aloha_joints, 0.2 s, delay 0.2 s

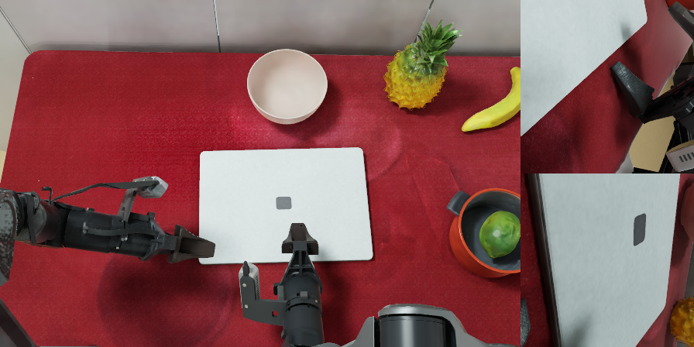R joints 88 121 -38 -85 58 71, 203 -50 54, 83 0 -56, 56 5 83, 100. L joints 4 110 -27 -80 62 92, 204 118 95, -2 -86 -52, -26 -50 83, 100. Camera -10 11 961, 37 0 -93, 1 -100 0
[0.074, 1.919, -0.474, -1.404, 1.074, 1.597, 1.00, 1.530, 2.119, -0.672, -1.479, 1.009, 1.234, 1.00]

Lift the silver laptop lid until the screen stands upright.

[0.074, 1.919, -0.474, -1.404, 1.074, 1.597, 1.00, 1.540, 2.172, -0.678, -1.527, 1.018, 1.312, 1.00]
